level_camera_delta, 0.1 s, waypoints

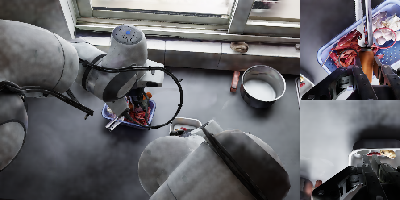R 127 928 396, 9 81 58, -99 0 15, 11. L -52 896 481, 0 100 0, -63 0 77, 24. Camera 966, 0 87 49, 100 0 0

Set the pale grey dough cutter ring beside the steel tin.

R499505499499501500500 L494481495500499500476
